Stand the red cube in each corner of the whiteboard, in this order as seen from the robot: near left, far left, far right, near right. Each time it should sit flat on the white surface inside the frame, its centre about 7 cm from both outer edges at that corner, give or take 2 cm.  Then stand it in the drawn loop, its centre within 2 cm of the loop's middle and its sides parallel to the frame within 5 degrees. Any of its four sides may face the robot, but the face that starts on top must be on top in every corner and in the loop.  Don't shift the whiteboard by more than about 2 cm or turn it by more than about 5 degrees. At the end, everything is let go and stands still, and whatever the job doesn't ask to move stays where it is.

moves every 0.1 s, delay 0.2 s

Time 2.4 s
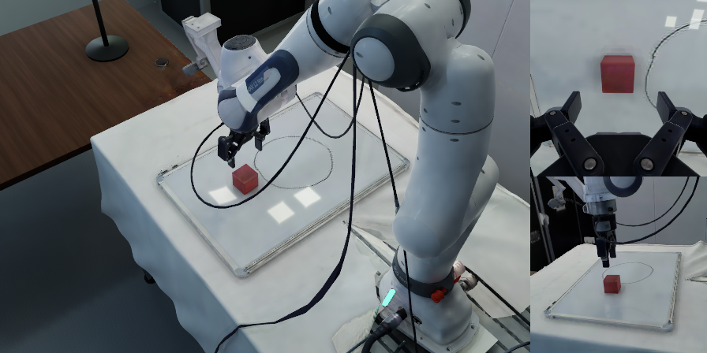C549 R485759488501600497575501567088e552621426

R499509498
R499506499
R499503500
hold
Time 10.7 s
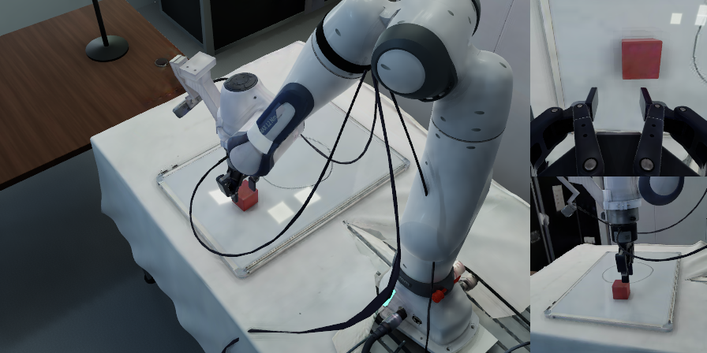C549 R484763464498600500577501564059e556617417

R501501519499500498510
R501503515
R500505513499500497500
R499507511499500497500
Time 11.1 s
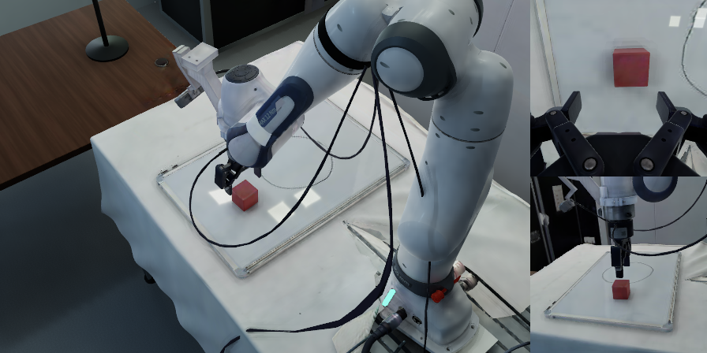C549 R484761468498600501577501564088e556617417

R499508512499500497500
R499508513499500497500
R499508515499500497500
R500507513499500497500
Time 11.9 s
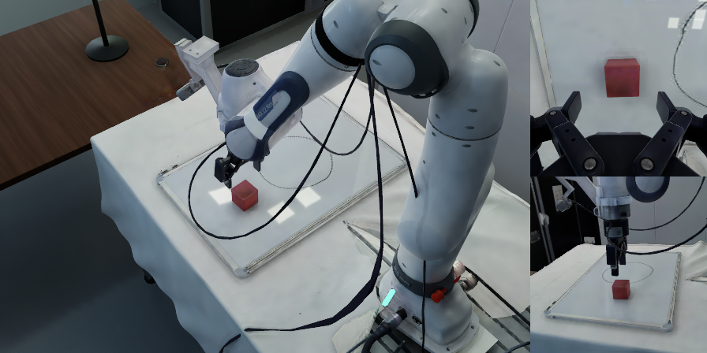C549 R483761473497600501578501563088e555618419

R501506504499499497500
R500505504499500497500
R500504504
R500503503
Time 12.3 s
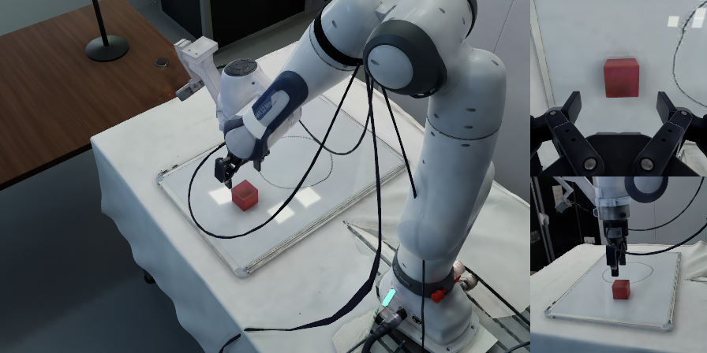C549 R483762473499600500577501563088e554619420

R500501502
hold
R501498499
R501498498
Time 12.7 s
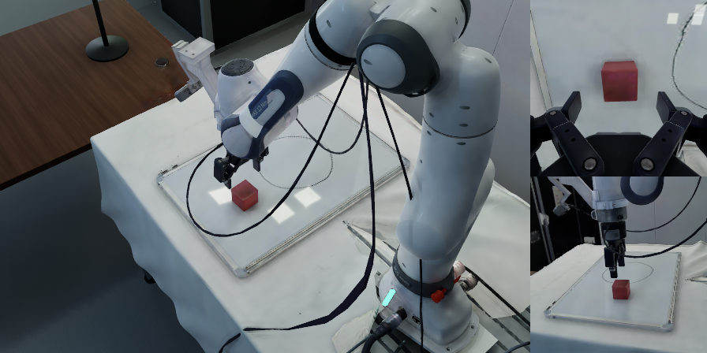C549 R483763475500600499577500563088e553620421

R501498498
R501498498
R501498499
R501498499
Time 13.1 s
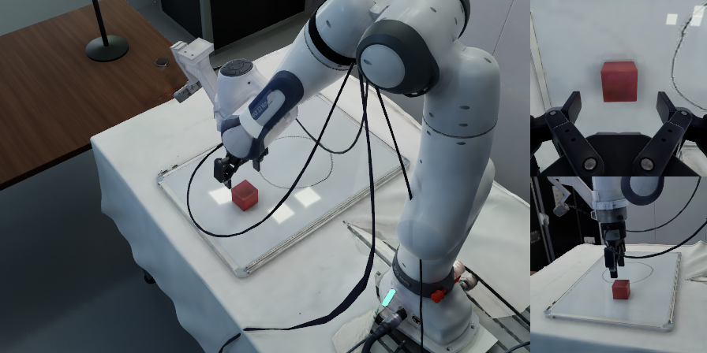C549 R483763475501600500577500564088e552620421

R501498499
R501498499
R503507498500499500500
R504517497
R505525497500498501500
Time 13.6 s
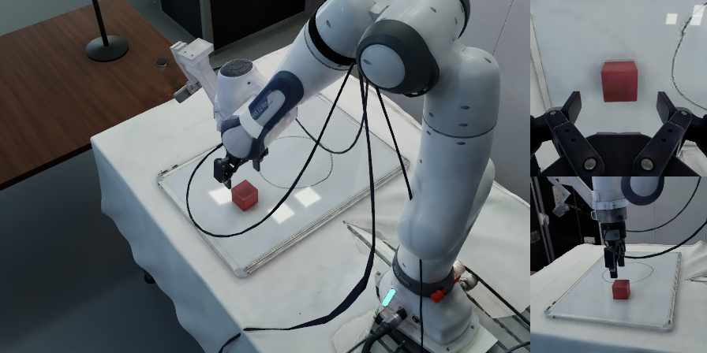C549 R483763475501600500577500563088e552620422

R503531498
R501531500501497501500
R499529501501497501500
R498525502501497501500
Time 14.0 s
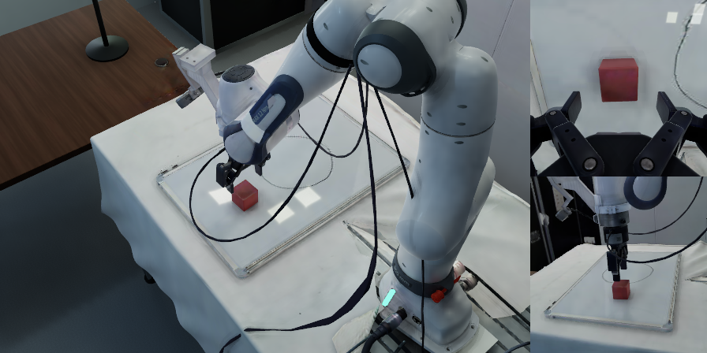C549 R485767473501600499577500564088e551620423

R497522503501497502500
R497519503501497502500
R497515503501497502500
R497515503501497502500
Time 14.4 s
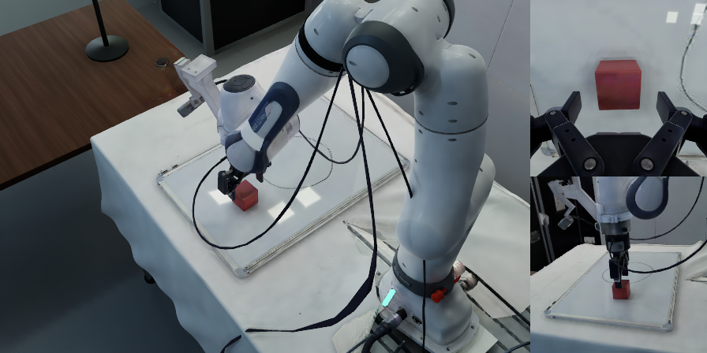C549 R485773473501600500577499564088e548622425

R497515503501497502500
R497515504501497502500
R498515504500497501500
R498513504500497501500
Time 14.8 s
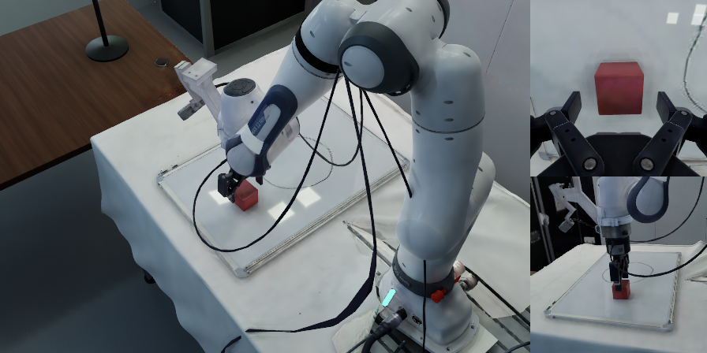C549 R485775473501600500576499564088e546623426

R497510504500497501500
R496509505501497502500
R496508505501498502500
R496508505501498502500
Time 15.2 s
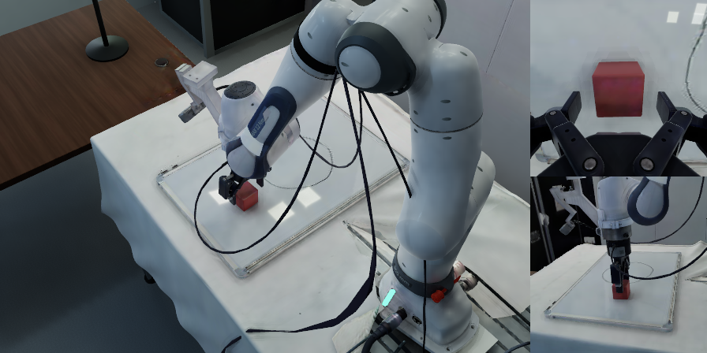C549 R485776473502600499576499565088e546624427

R497507503
R498506502
R498503502
R499500501
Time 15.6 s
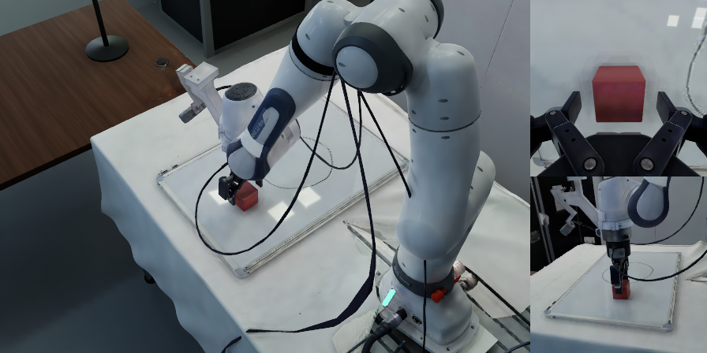C549 R485778473500600500575500566088e545625427

R499499501
R500498500
hold
hold
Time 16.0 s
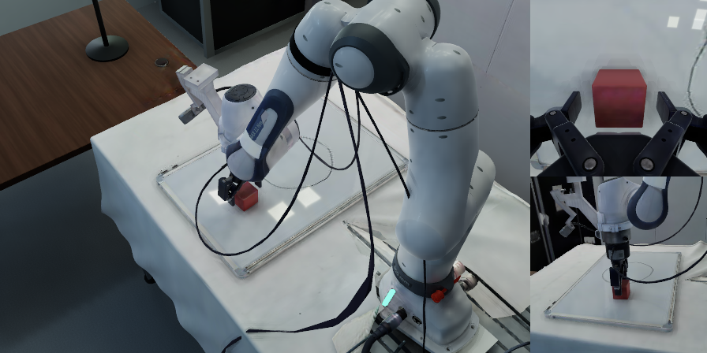C549 R484779474500600500575500567088e544625428

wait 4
R501499499
R501499499
R501499499500500500460
R500499499500500500460
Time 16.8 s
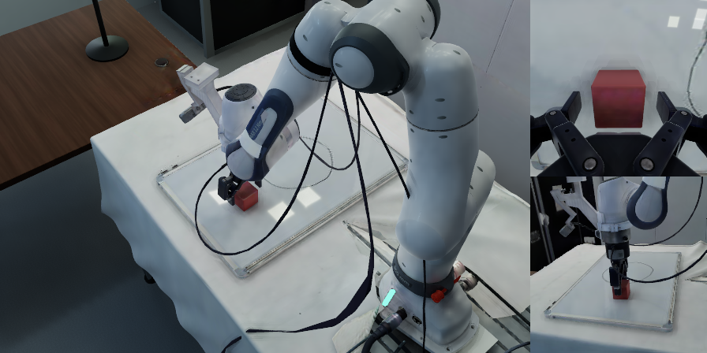C549 R484778474500600500575500566088e544625428

R500499498500499500460
R500499498500499500460
R500499498500500500460
R501499498500500500460
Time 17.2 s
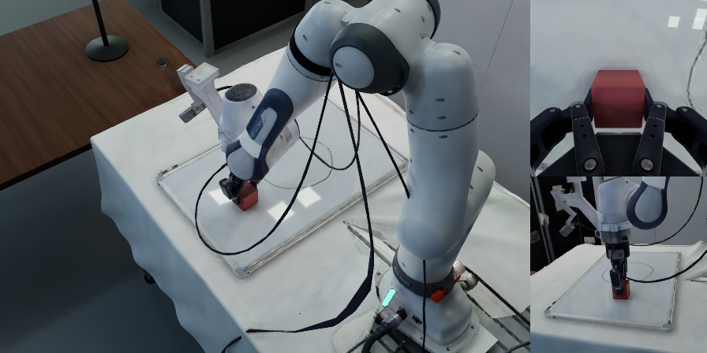C549 R484778474500600500575500566053e544625428

R501499498500500500460
R501499498500500500460
hold
hold
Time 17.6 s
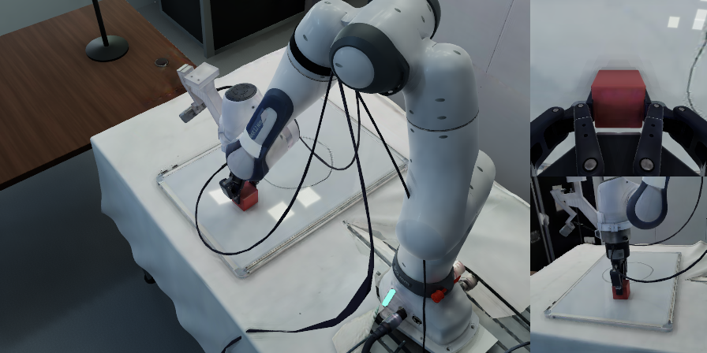C549 R484778474500600500575500566051e544625428

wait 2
R501491499
R501484498
R501472481500501500490
R502463464499502499490
R503468451499503499490
R504476444500504499490
R505486444500504500490
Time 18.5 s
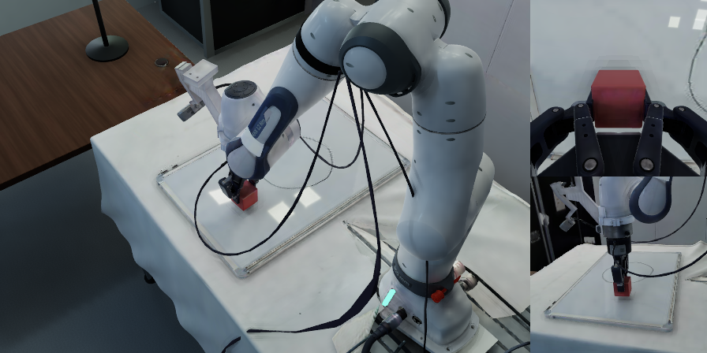C549 R484773469499600500575500567051e548622424

R506495450500505499490
R505500457500505499490
R502505465501506500490
R500508472501505501490
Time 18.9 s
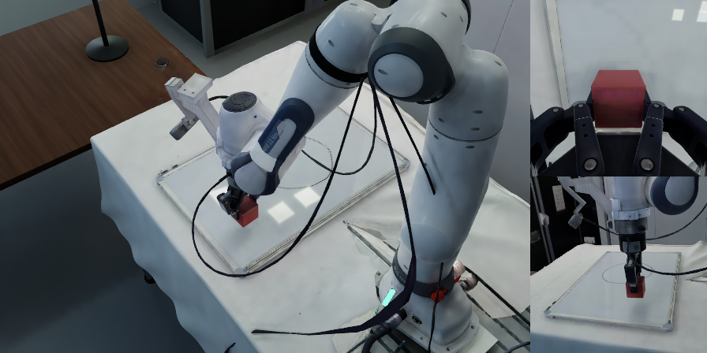C549 R485769452500600499576500565051e553618416

R499507482501504501490
R498509488501503501490
R496511493
R495512495
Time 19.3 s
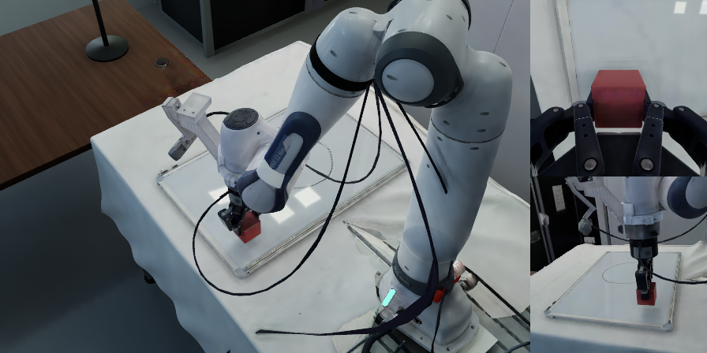C549 R486771443501600499578500562051e554618413

R494514496
R494513497
R493514499
R493515499
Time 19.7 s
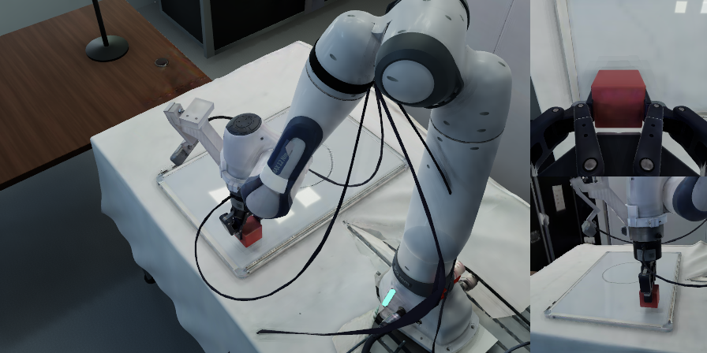C549 R487772441500600499579501561051e553618413

R493516500
R493516500
R493515500
R492513501
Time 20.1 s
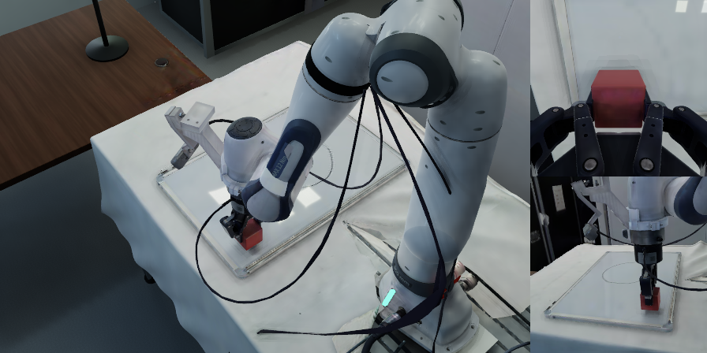C549 R487775441500600499579501561051e552618414

R492510501
R492508502
R492507502
R492507502
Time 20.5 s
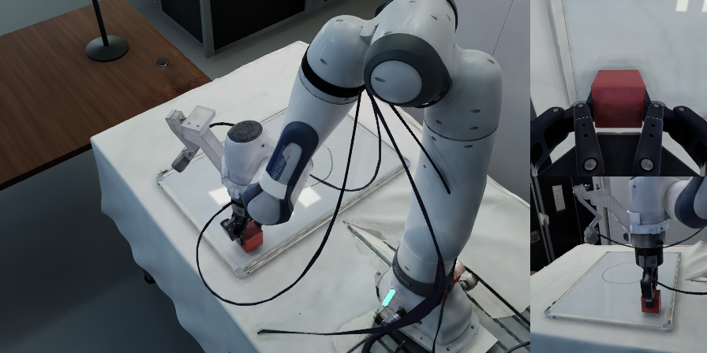C549 R487776441500600499579501561051e550619415

R492507502
R492506502501500500537
R493505502501500499537
R494503502500500499537
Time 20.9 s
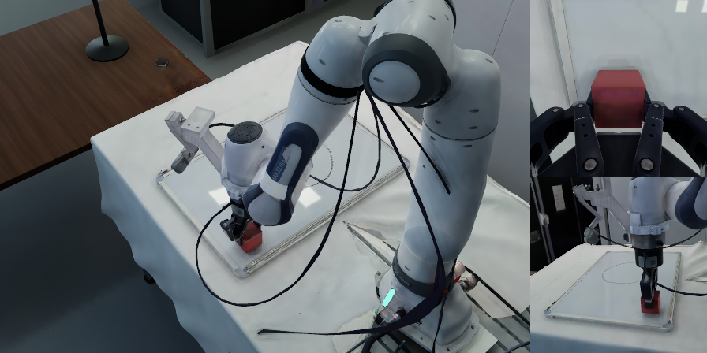C549 R487777441499600499580501560051e549619415

R496502502500500500530
R499500501500500500517
R502499500500500500505
R503499500
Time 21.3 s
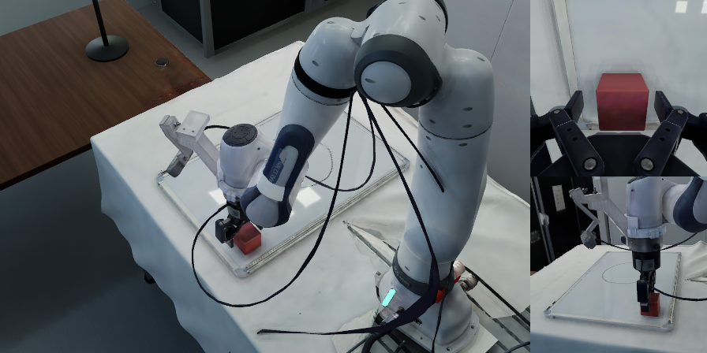C549 R485778441500600500580500560086e547621416

R503498500
R503498500
R503498500
R503498500
R503498500
R503498500
R503498500
R503498500
R502498500
R501498500
R500497500
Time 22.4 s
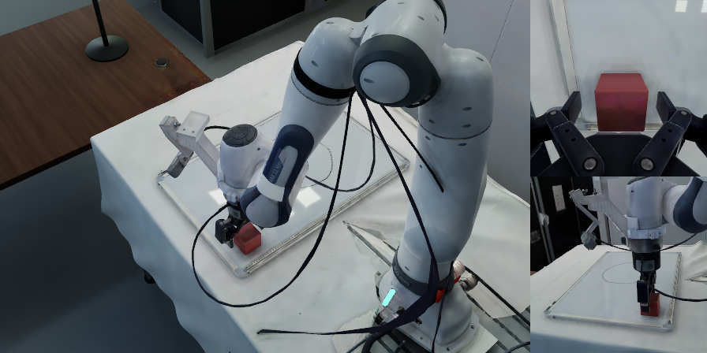C549 R485779441500600500580500560088e547621417

R500497500
R500498500
hold
hold
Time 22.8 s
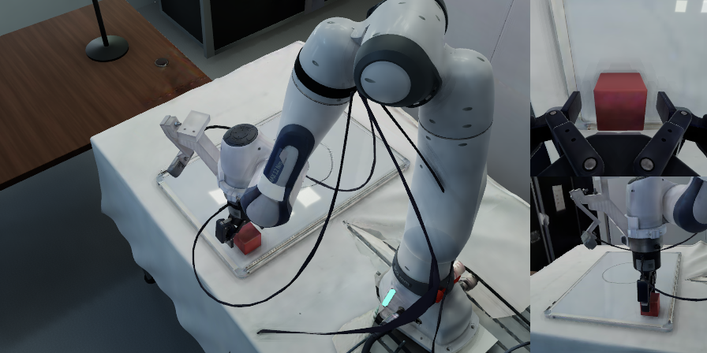C549 R485778441500600500580500560088e547621416

hold
hold
hold
R499500500500500500460
R499500500500500500460
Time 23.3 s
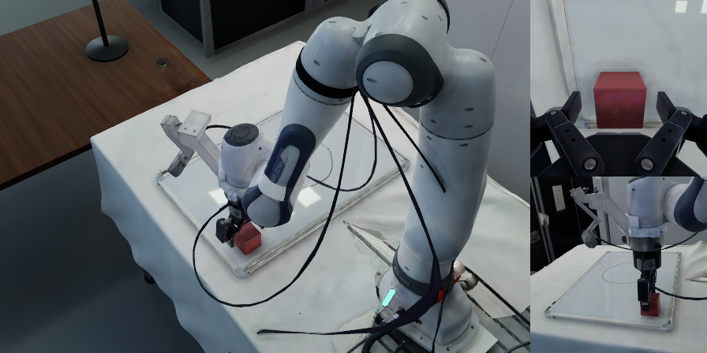C549 R485778441500600500580500560088e548620416

R499500500500500500460
R499500500500500500460
R499500500500500500460
R499500501500500500460
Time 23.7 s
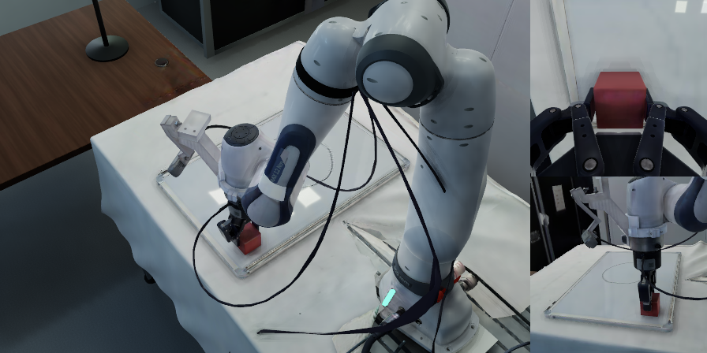C549 R485778441500600500580500560053e548620416

R499500501500500500460
R499500501500500500460
hold
hold
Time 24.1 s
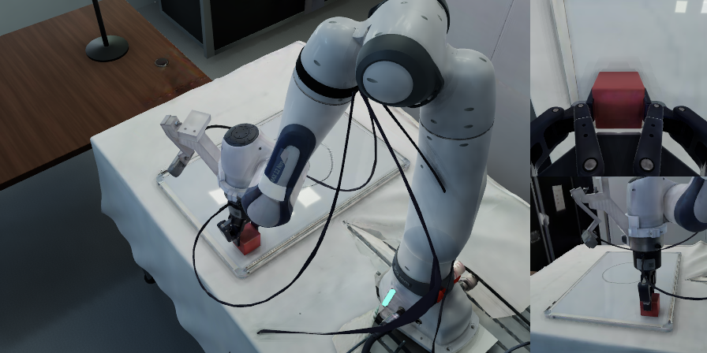C549 R485778441500600500580500560051e548620416

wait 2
R499493501
R498486502
R488474515
R479465527
R472469536
R469478540
R469490538
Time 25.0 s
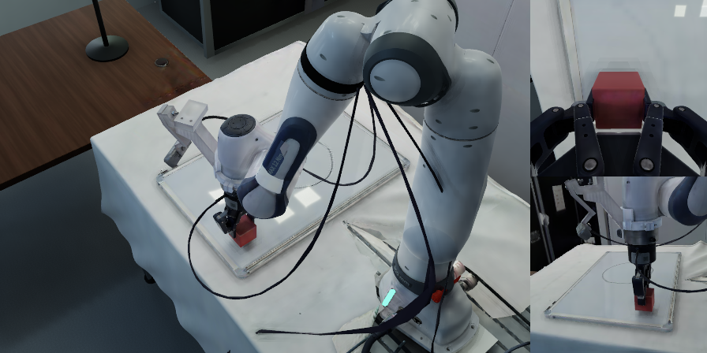C549 R482772446498600501580500560051e550619416

R470500537498500497490
R468508536497500497490
R467513536497499497490
R466515537497499497490
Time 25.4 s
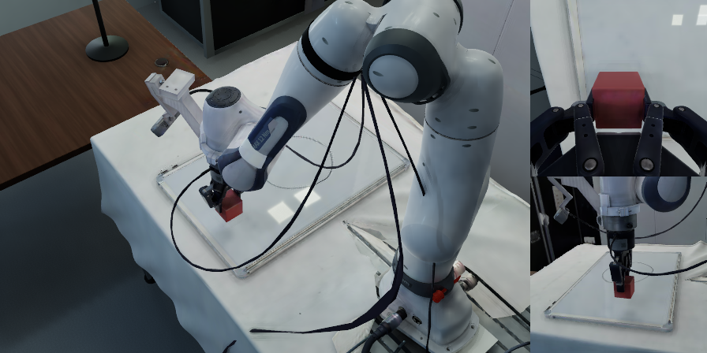C549 R474765458497600503580501560051e551619417

R465515538497500497490
R465514538497500497490
R464513538497500497490
R464513539497500497490
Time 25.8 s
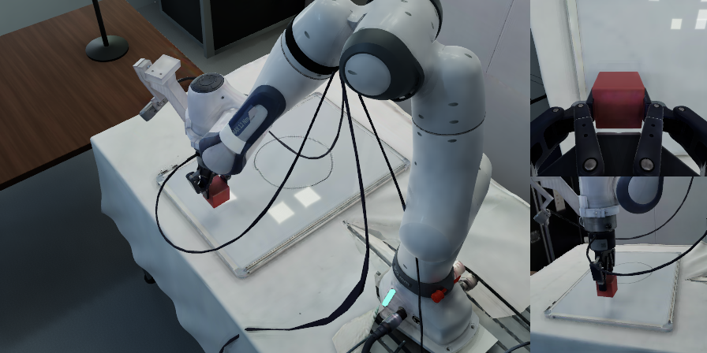C549 R465765469498600502580500560051e544624423

R464513538497499498490
R466515536497499498490
R467517533497499498490
R471521528497500498490
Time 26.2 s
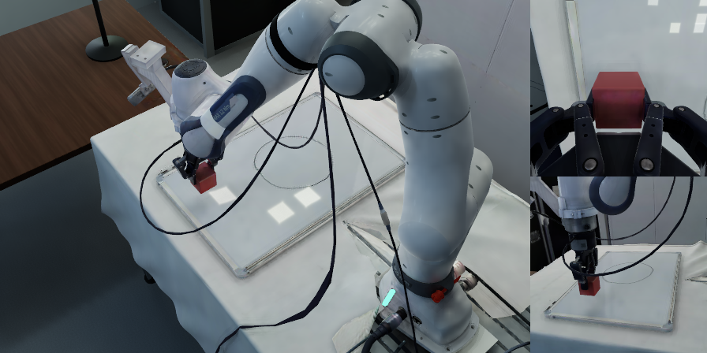C549 R456765480498600503580500561051e538629429

R474524523497500498490
R480523515497500498490
R485525510497499498490
R488525506497499498490
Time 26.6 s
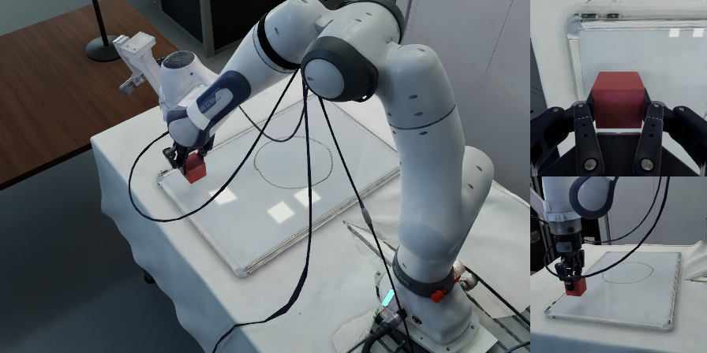C549 R450767489498600503580500560051e533635434

R490524504497499498490
R492523503497500498490
R493519502497500498490
R494518501497500498490
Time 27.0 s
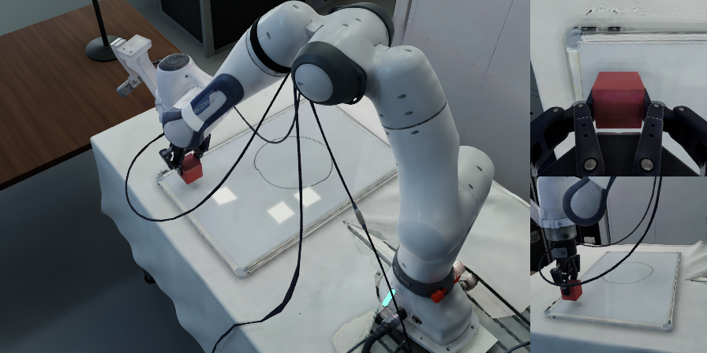C549 R447771492498600502579500561051e530639436

R495518500497500498490
R496520499497500498490
R496520498497500498490
R496519498497500498490
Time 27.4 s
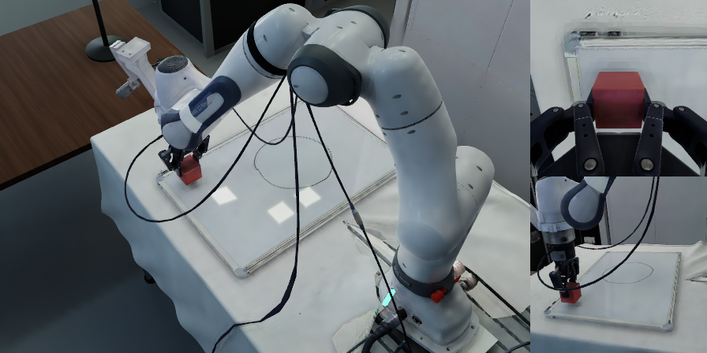C549 R446773493499600502580500561051e528641437

R496517498
R496514499
R496512498
R496511498
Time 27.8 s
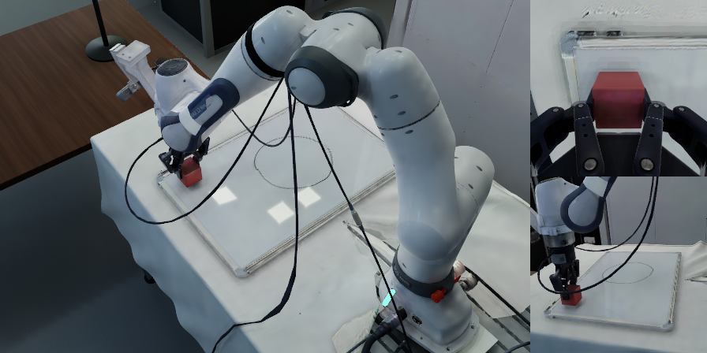C549 R446775493499600502580499561051e528642438

R496511498
R497511498
R497509498498500500537
R497505498499500500537
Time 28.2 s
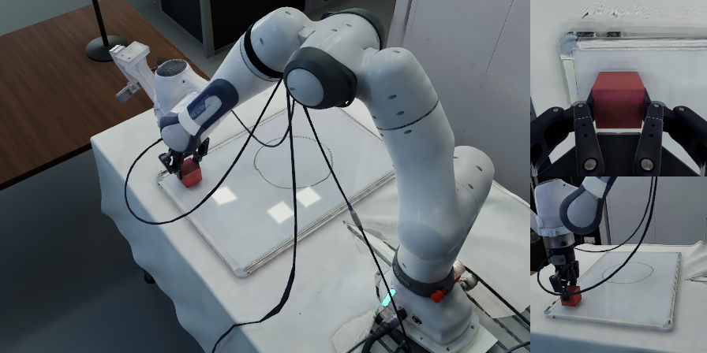C549 R446777493500600501580499561051e527643438

R498502498500500500537
R500502497500500500530
R500500498500500500517
R501498499
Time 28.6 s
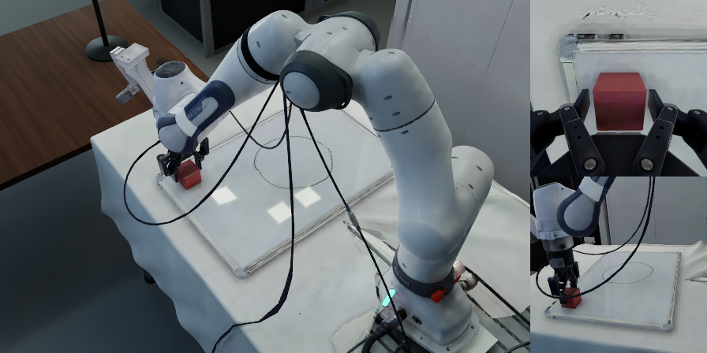C549 R445779493500600500579500561077e526645439

R501497501
R502497501
R501497501
R501498500
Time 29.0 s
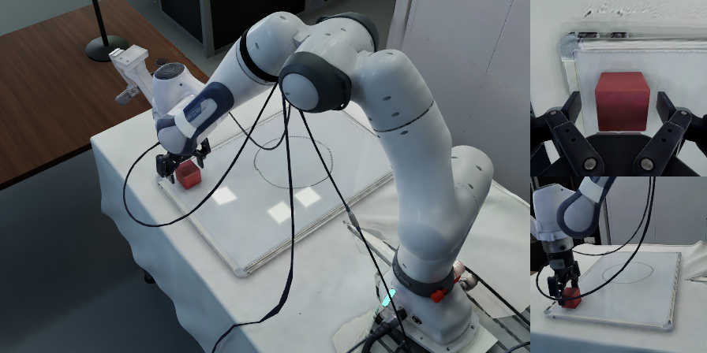C549 R445779493500600500579500561088e525645439

R501498499
R501498499
R501498499
R501498499
R501498499
R501498499
R501498499
R501499499
R502500498
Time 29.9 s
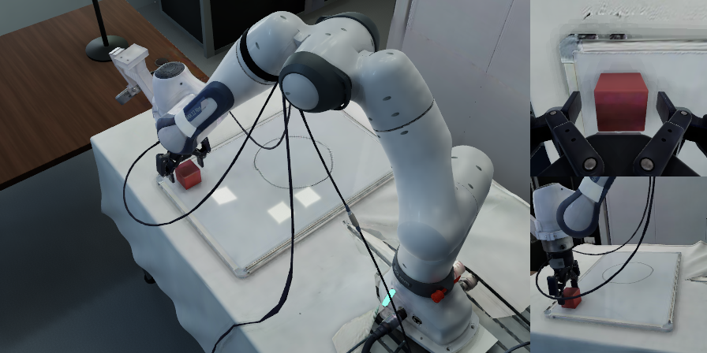C549 R445779493500600500580500561088e525645439

R502500498
R502501498
R502500498
hold
hold
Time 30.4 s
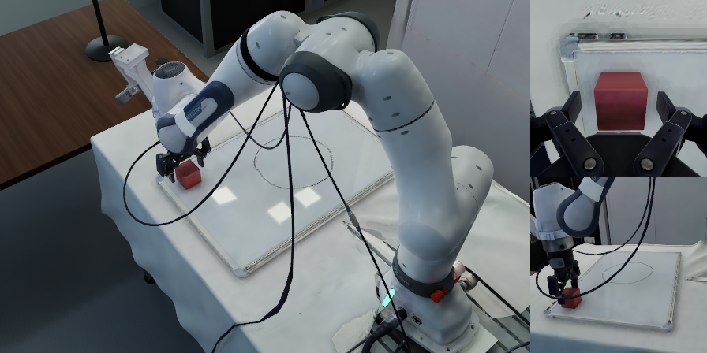C549 R445778493500600500580500561088e525645439

hold
hold
hold
hold
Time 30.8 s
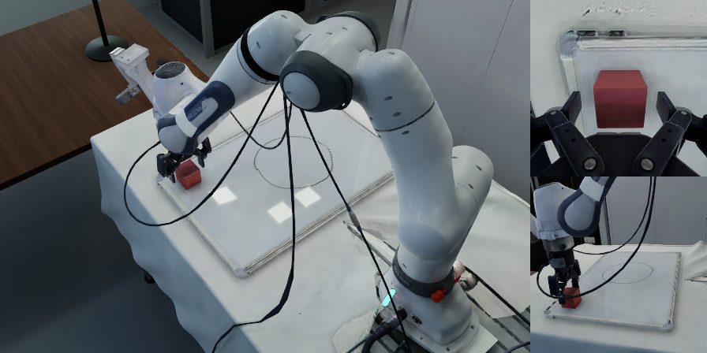C549 R446778492500600500580500561088e526644439

hold
R499501501500500500460
R499501501500500500460
R499501501500500500460
R499501501500500500460
R499501501500500500460
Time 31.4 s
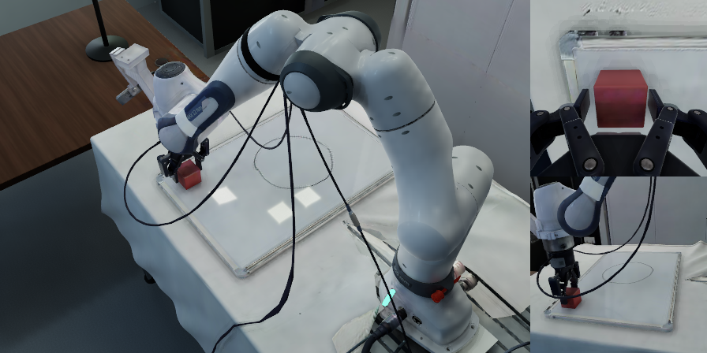C549 R446778492500600499580500561063e526644439

R499501501500500500460
R499501501500500500460
R499501501500500500460
hold
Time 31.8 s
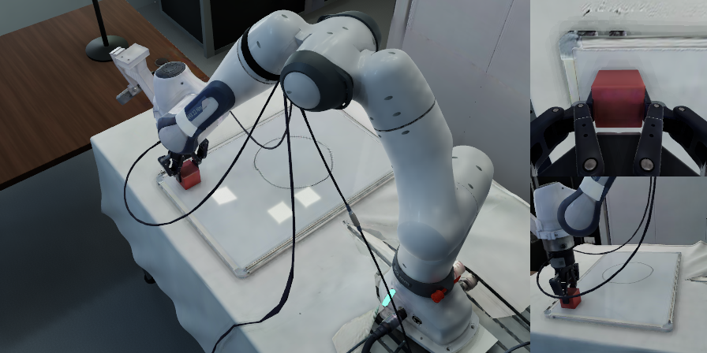C549 R446778492500600499580500561051e526644439

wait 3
R500493501
R500486502
R508476508
R516467513
R528468520
R539473523
R546482524
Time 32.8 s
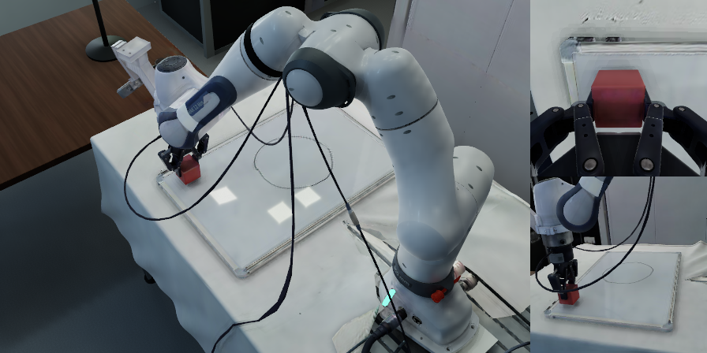C549 R446774496499600500579500561051e528642439

R550490523
R549494522
R547495522
R545495523
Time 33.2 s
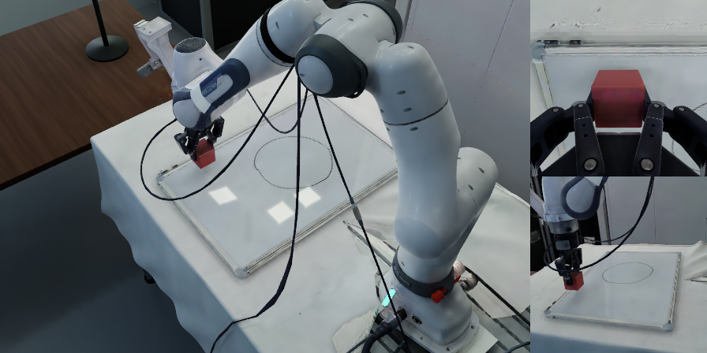C549 R457770505499600500579501561051e533639441

R543494523
R542493524
R542493524
R541493524
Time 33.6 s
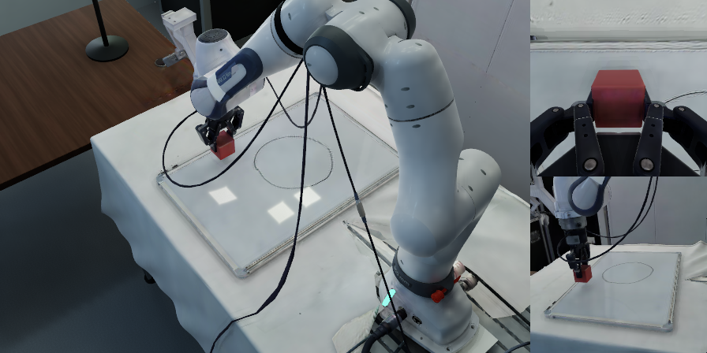C549 R470770513500600499579500561051e538637444

R542494525
R542494525
R541494525
R541494525
